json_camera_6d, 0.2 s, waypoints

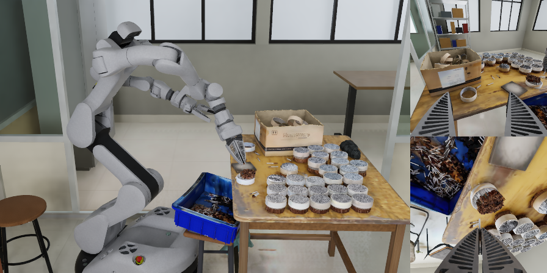R 162 110 1834, 38 91 -15, 88 -32 34, 3. L 40 -106 2213, 88 46 -15, -33 34 -88, 119. Camera 843, 0 -94 -34
{"right": {"position": [0.162, 0.110, 1.834], "rotation": [-0.268, 0.261, 0.927, 0.884, -0.316, 0.344], "gripper": 0.003}, "left": {"position": [0.040, -0.106, 2.213], "rotation": [0.354, -0.823, -0.445, -0.327, 0.337, -0.883], "gripper": 0.119}}

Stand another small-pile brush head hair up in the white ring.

{"right": {"position": [0.159, 0.102, 1.850], "rotation": [-0.330, 0.348, 0.878, 0.828, -0.339, 0.446], "gripper": 0.000}, "left": {"position": [0.040, -0.106, 2.213], "rotation": [0.354, -0.823, -0.445, -0.327, 0.337, -0.883], "gripper": 0.119}}
